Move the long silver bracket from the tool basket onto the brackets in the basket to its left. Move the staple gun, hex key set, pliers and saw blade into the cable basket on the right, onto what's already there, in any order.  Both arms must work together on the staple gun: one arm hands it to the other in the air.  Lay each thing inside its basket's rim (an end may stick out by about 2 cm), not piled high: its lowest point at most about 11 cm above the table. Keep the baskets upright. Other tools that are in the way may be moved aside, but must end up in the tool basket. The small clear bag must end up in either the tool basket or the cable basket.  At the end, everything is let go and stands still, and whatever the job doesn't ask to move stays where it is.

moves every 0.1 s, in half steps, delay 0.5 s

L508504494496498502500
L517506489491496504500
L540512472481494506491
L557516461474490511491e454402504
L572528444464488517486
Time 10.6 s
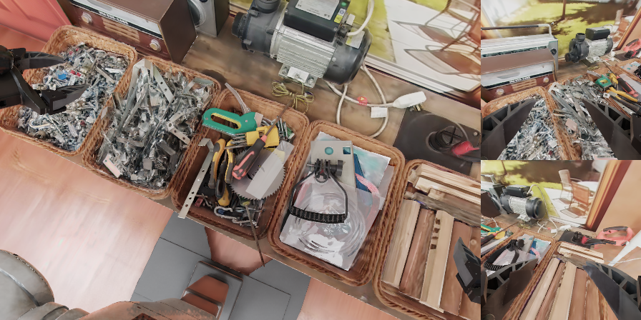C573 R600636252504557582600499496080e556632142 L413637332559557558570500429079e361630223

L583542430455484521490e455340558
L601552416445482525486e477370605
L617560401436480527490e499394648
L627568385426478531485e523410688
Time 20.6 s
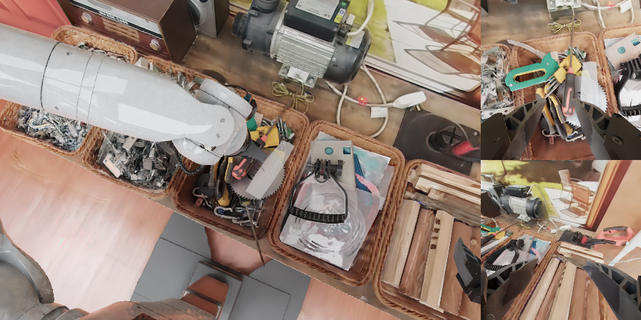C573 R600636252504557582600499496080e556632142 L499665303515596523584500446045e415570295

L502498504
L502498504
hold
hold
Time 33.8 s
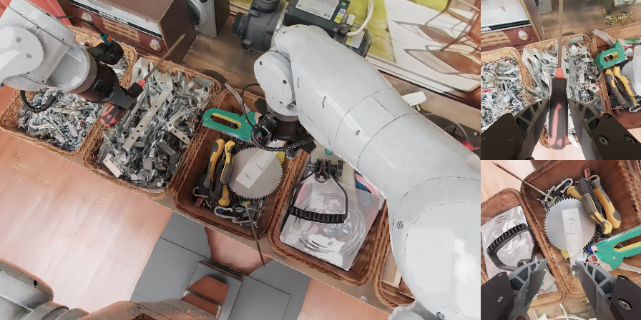C573 R513661303505599485424513563043e541564248 L436651325515597521582500443029e364578264

R430554508498494501500
R455546506
R473532503
R491516504
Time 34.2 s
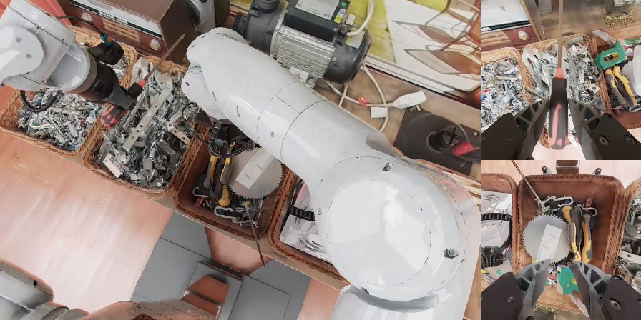C573 R490664304512599489404514523034e527568254 L436651325515597521582500443029e364578264

R498506501
hold
hold
R503508501500504500500
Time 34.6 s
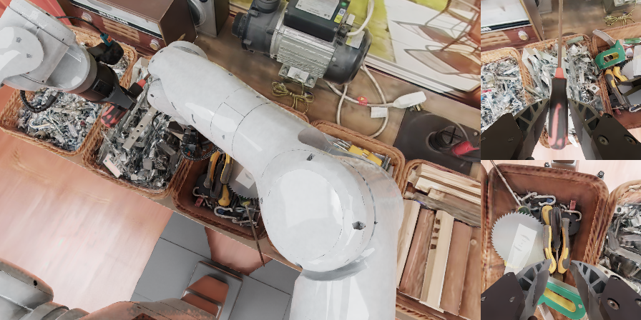C573 R479672305512599488403514520034e518575257 L436651325515597521582500443029e364578264

R503516501500506500500
R500532500500510500500
R500546500500514500500
R501542497500510500500
R503532497500506500500
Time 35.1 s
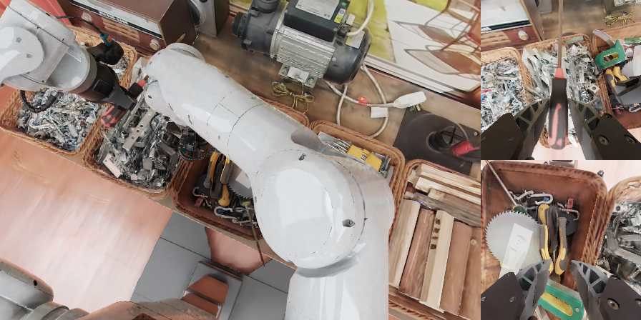C573 R479673305512599488403514521034e517577258 L436651325515597521582500443029e364578264

R503526497
R503526497
R503522497
R504520498
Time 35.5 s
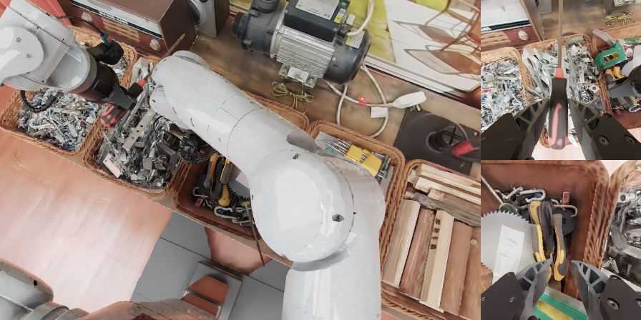C573 R479681305511599488405514528034e517580259 L436651325515597521582500443029e364578264

R502512499500500500467
R502504499500500500467
R502500499500500500482
R500500500500500500485
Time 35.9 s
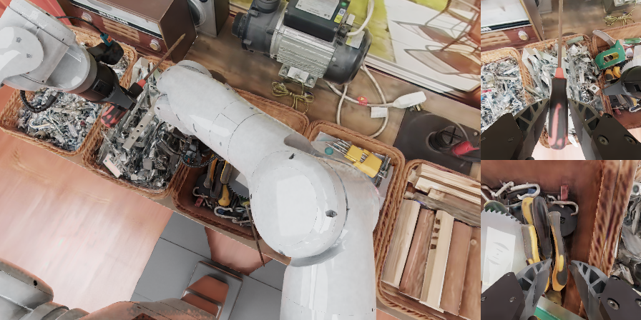C573 R479685305510599487405514529034e516583259 L436651325515597521582500443029e364578264

R500500500500500500485
R502500499500500500485
hold
hold
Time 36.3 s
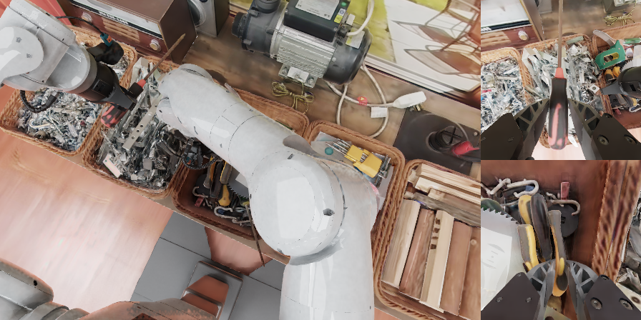C573 R480687305510599487405514529017e516584259 L436651325515597521582500443029e364578264

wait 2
R498496490496500500490
R497490482490500502490
R492482475484500504490
R490474472483502505490
R489472468483502505490
R488470466481500506490e492482497
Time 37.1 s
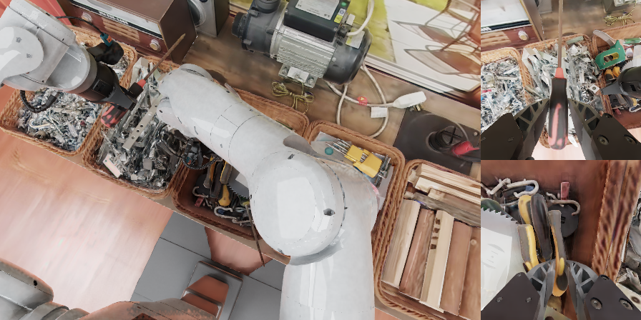C573 R480686304510599486405514529016e517584259 L436651325515597521582500443029e364578264

R488470462489500505490e495464493
R495472463
R504456464508504508490
R511440474516508517490
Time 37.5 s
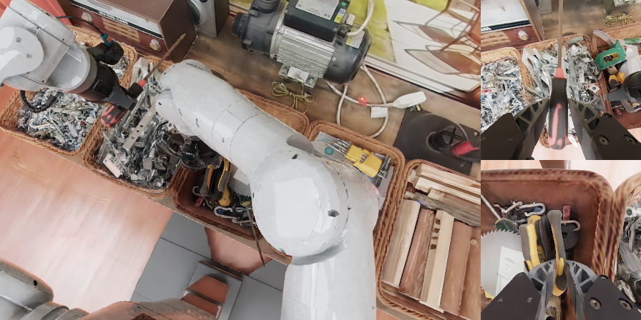C573 R478682297507596473405515527016e517582259 L436651325515597521582500443029e364578264

R528422484525510522490
R529416486528512525490
R525434492519510518490
R515458494512506512490
